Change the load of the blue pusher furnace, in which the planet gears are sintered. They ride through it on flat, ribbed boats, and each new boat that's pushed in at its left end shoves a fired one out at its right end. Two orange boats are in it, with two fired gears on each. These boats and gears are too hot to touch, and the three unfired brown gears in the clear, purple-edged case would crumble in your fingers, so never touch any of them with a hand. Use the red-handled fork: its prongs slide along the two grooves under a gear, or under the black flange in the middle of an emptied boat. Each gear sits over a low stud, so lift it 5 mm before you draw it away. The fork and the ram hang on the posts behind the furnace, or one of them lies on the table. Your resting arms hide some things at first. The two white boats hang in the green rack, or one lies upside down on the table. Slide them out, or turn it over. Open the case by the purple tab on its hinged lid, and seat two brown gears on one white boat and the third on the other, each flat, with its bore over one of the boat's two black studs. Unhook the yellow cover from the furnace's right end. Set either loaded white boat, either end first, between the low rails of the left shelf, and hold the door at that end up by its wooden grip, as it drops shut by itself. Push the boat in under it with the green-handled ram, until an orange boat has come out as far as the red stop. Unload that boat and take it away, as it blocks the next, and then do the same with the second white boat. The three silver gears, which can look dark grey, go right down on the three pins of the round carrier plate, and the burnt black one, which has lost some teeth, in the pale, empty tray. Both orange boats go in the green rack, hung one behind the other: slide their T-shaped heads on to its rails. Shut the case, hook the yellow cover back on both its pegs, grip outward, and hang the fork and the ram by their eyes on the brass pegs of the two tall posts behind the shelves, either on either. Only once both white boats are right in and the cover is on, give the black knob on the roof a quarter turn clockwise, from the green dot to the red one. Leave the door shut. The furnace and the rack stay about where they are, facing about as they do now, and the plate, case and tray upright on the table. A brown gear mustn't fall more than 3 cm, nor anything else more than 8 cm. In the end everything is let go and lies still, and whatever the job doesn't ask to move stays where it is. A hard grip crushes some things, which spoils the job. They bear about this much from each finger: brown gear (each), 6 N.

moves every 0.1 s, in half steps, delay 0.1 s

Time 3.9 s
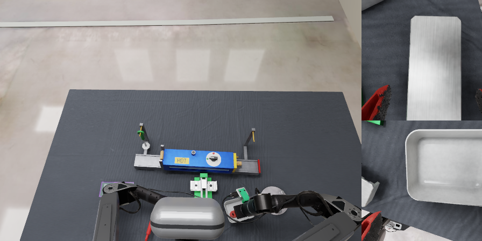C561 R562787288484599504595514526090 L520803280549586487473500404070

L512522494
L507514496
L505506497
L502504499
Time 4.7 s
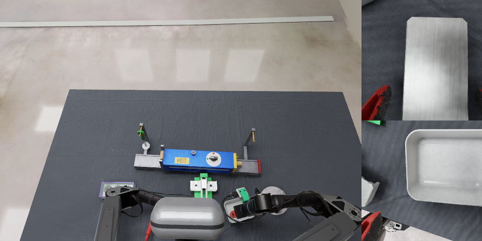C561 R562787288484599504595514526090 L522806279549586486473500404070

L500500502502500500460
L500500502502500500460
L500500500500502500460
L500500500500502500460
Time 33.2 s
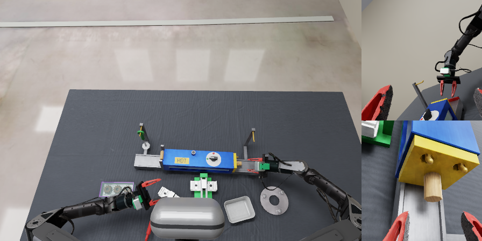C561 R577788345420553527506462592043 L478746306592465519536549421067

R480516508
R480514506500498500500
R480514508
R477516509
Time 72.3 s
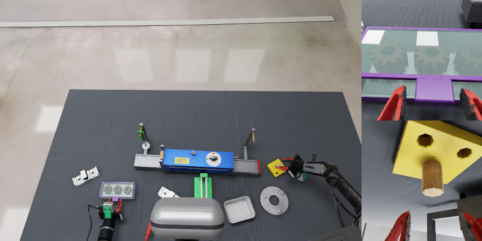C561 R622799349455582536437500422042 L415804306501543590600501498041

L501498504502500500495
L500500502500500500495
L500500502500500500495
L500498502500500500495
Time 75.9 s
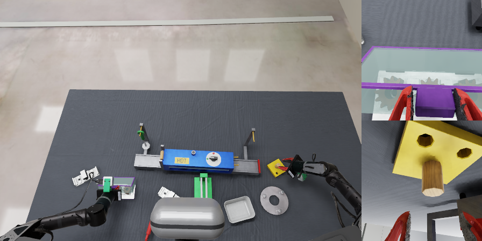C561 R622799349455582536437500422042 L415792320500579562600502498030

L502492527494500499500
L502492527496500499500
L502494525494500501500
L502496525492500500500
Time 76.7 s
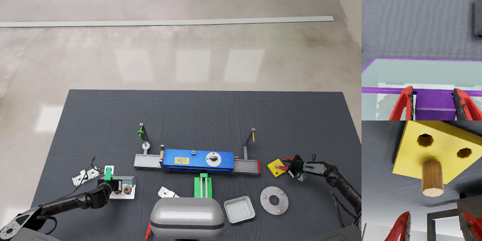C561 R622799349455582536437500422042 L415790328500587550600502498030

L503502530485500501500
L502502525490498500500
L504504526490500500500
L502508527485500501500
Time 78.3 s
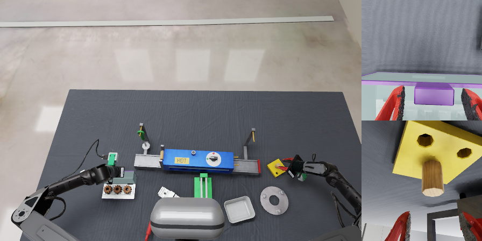C561 R622799349455582536437500422042 L415793338500595532600501498045

hold
L499490496
L499478494
L499478496
L497474495
L497470493
L497476497
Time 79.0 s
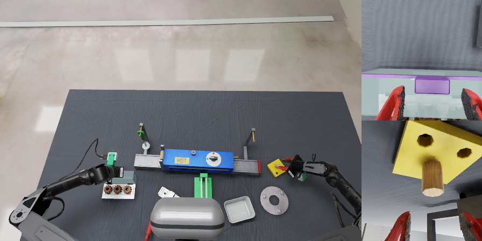C561 R622799349455582536437500422042 L416788337500595532600501497045

L497474497
L497472493
L499476496
L498486500
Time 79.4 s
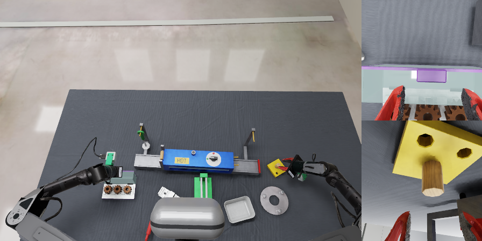C561 R622799349455582536437500422042 L415784336500595532600501497045

L498494500
hold
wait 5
L502506490
L509518469504500499500
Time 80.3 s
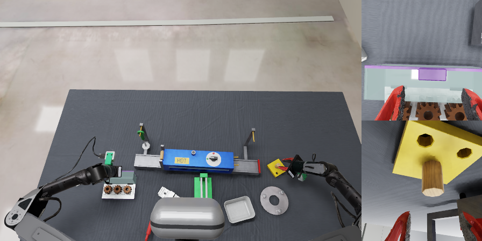C561 R622799349455582536437500422042 L416783336500595532600501498045

L518530439509502498500
L530540404510506494500
L544534381511506488500
L555520367511504480500
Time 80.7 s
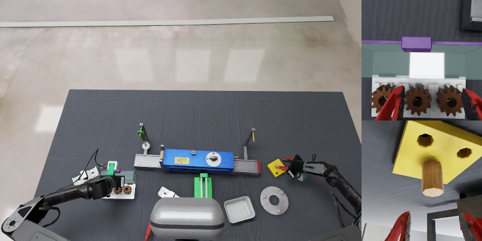C561 R622799349455582536437500422042 L422787322504590543600498496045

L562502365508506475500
L557486376506504475500
L548478400503502478500
L530484433499502485500
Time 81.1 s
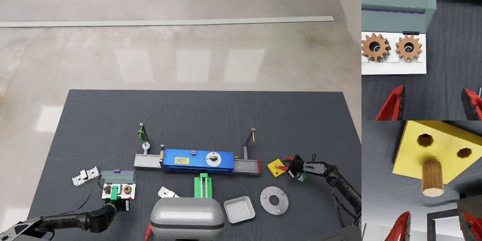C561 R622799349455582536437500422042 L434783300520584550598481493045

L512496468497500493500
L502502490
L503502497
L503502497
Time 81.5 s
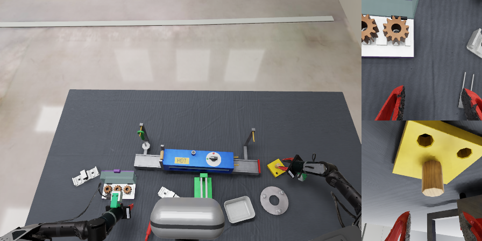C561 R622799349455582536437500422042 L435783297522584549597478494045

L503502497
L502502499
hold
L504504499
L509510496502504499500
L519518490503506497500
L525530481501508494500
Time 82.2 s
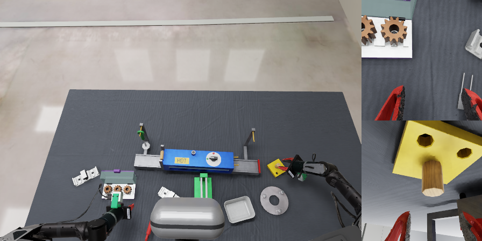C561 R622799349455582536437500422042 L436784296523583551597478492045

L535536473502510492500
L541540464504512493500
L545542455502512490500
L549542446501510488500
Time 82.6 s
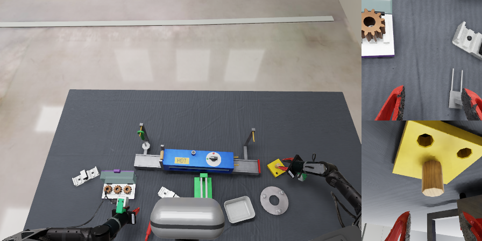C561 R622799349455582536437500422042 L444789292532578554595472483045

L548538443503508488500
L549534439501508488500
L545528437499506487500
L540520443500504490500
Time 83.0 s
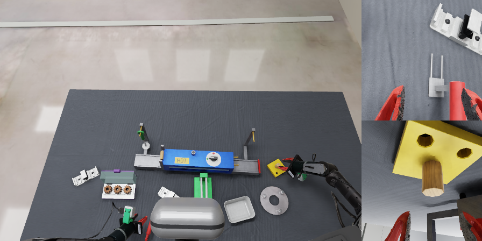C561 R622799349455582536437500422042 L452793285540573556592467478045

L532514450500504492500
L524510458500502492500
L515508473
L506508485
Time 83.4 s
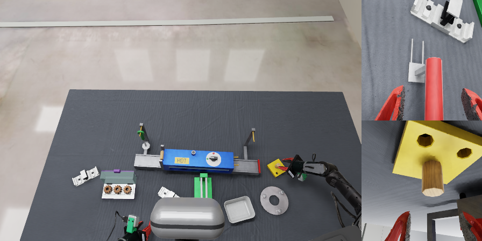C561 R622799349455582536437500422042 L457794277545569557589462476045

L501504496
L500504500
hold
hold
hold
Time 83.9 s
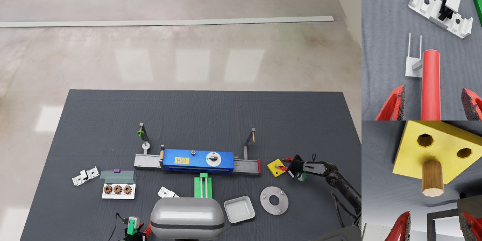C561 R622799349455582536437500422042 L458795276545569556589461476045

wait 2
L503506505500500502492
L506514510500500502492
L509516514
L510514517
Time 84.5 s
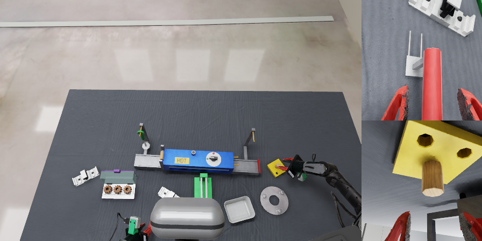C561 R622799349455582536437500422042 L459797277545570555589462476037

L512514519
L512516519
L512516519
L514514520
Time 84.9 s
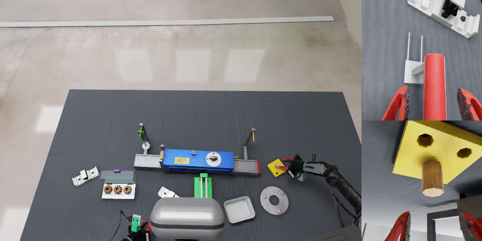C561 R622799349455582536437500422042 L460800279545570555589462476037

L511508515
L506502512
L502502509
L503504507
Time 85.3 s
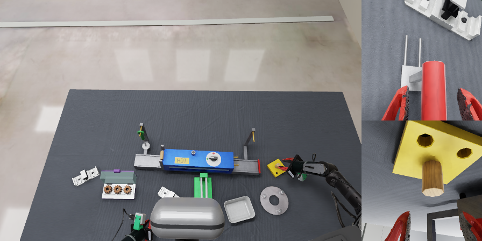C561 R622799349455582536437500422042 L462802281545570556589462475037

L503502507
L501498504
L499498504500498500462
L499498504500498500462
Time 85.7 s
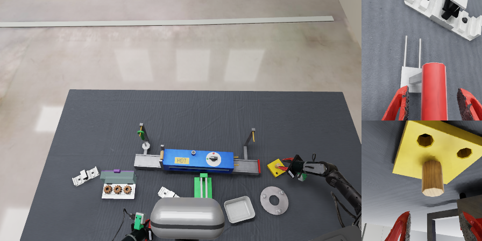C561 R622799349455582536437500422042 L462803281545570556589462476022

L499498504500500500478
L499498504500500500481
L500498502500500500481
L500498502500500500481
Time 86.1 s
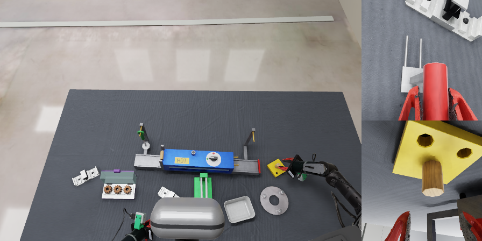C561 R622799349455582536437500422042 L462803281545570556589462476019

L498488501
L498476501
L498476500
L500472500
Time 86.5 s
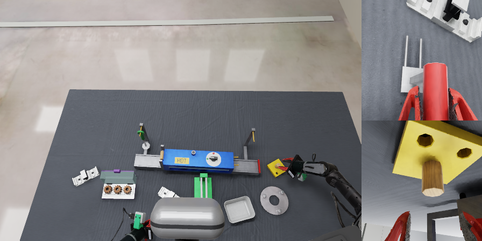C561 R622799349455582536437500422042 L462801281544571555590462477019

L500470500
L502476500
L501476502
L500472500
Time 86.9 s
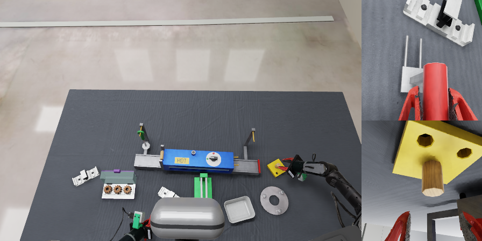C561 R622799349455582536437500422042 L462796281544571555590462477019

L502474500
L502486500
L502496500
hold
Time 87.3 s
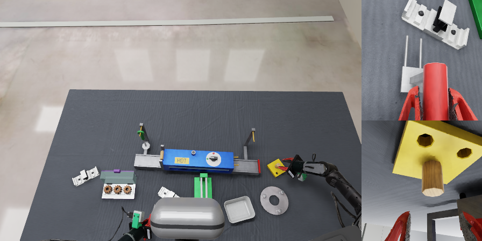C561 R622799349455582536437500422042 L462793282544570556590462477019

hold
L491498504502498500490
L468502515505490497490
L433506525507484496490
L396514525506482499490
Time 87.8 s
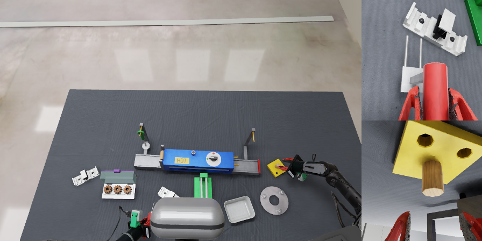C561 R622799349455582536437500422042 L459791285545566560588458480019

L364514518505482505490
L353510505502488509490
L351506488497494512490
L359502478493498515490
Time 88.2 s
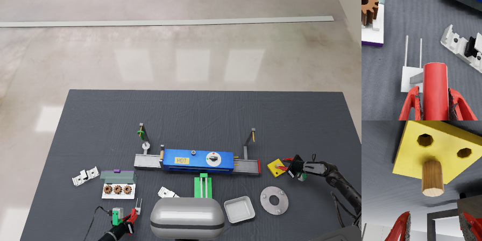C561 R622799349455582536437500422042 L439792287542563566589456487019

L381498473490500516490
L419498477493500513490
L458500486496500509490
L488504491
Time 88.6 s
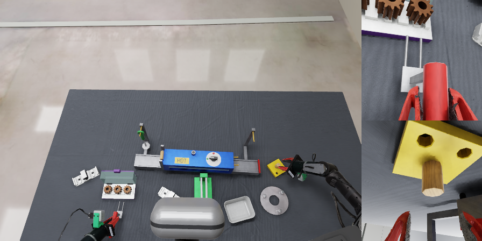C561 R622799349455582536437500422042 L420791284536569563592462489019

L497504495
L499504496
L499502496
L499504496
L499504496
hold
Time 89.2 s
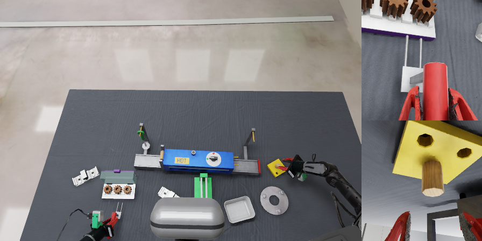C561 R622799349455582536437500422042 L420791284536569562592462489019

hold
hold
L480502514500498500490
L435500540500492498490
L392488569504484501490
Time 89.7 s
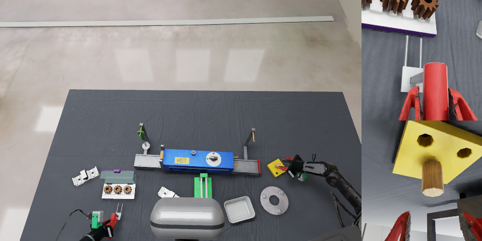C561 R622799349455582536437500422042 L418793284537570561591459491019

L392478567508484508490
L441480542509492506490
L482488516
L501494506
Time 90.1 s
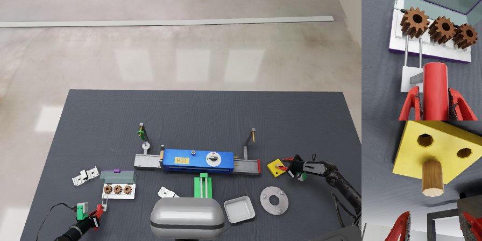C561 R622799349455582536437500422042 L402791292530570565592462498019

L501496506
L501496506
L501496506
L501496504
